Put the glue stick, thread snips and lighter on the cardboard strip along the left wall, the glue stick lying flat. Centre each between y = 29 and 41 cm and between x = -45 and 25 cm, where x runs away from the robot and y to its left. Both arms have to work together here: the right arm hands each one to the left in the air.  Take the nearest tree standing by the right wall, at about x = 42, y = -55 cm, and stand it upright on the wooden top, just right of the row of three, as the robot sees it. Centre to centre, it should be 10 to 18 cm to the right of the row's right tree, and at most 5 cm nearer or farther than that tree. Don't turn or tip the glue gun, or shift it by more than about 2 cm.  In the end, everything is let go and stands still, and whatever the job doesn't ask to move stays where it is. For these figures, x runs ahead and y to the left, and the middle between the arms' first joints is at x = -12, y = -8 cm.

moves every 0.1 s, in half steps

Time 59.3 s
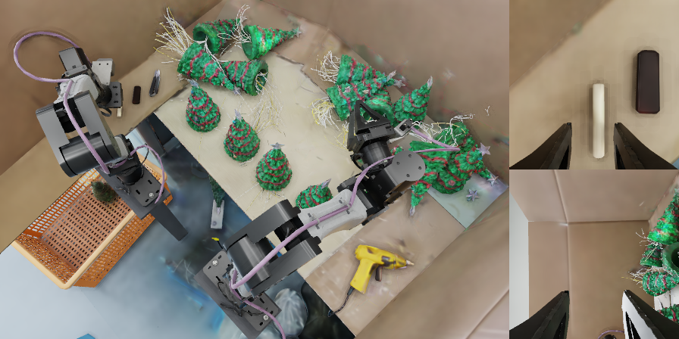C569 R554674352474501596499600498036 L399734396496589546600503504028

L526408463487500495500
L529438452482500492500
L528462450479498492500
L523492457479498492500
L519506467483498494500
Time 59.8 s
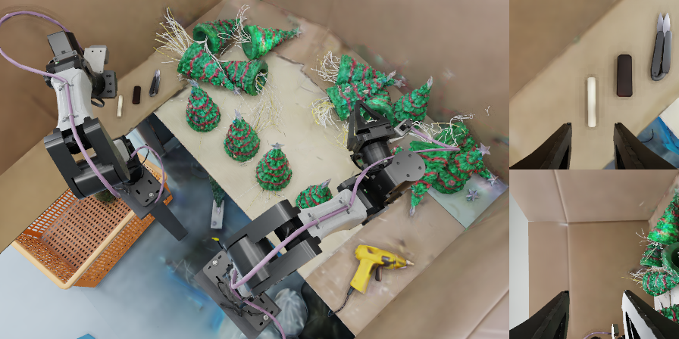C569 R554674352474501596499600498036 L402720392497590544600501503028

L511510476487498495500
L506506486490498498500
L505504490493498498500
L503504492494498500500
L502502493
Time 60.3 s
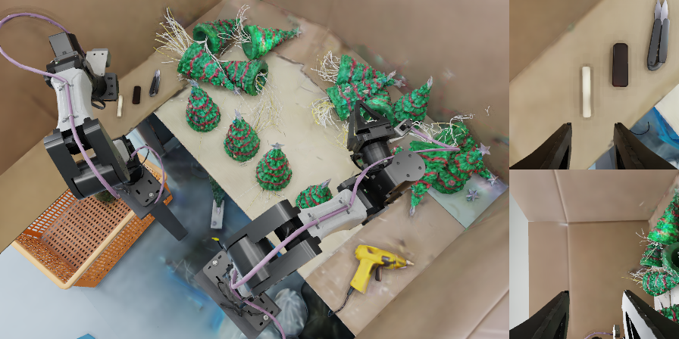C569 R554674352474501596499600498036 L403721390499591541600500504028

hold
hold
hold
hold
hold
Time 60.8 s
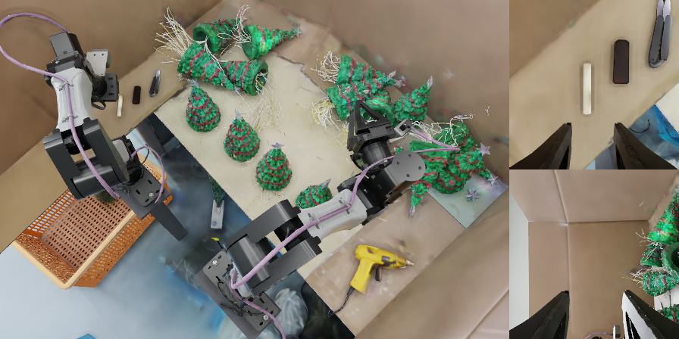C569 R554674352474501596499600498036 L403721389498592540600500504028

hold
hold
hold
hold
hold
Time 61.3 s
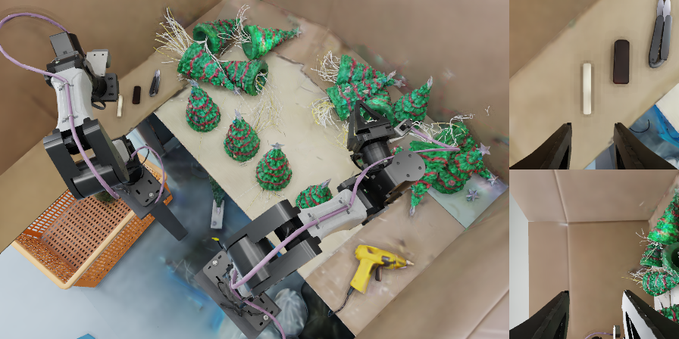C569 R554674352474501596499600498036 L403721389498592540600500504028

hold
hold
hold
hold
hold
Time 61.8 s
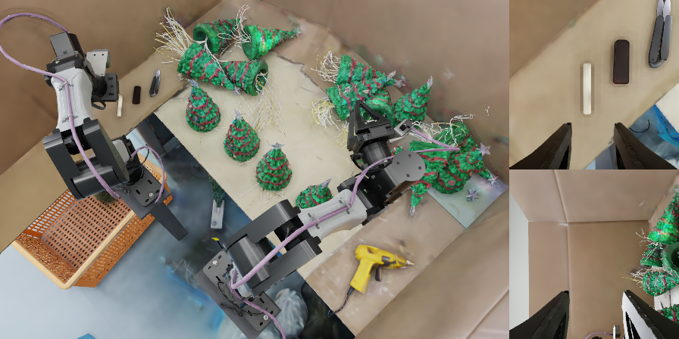C569 R554674352474501596499600498036 L403721389498592540600500504028

done
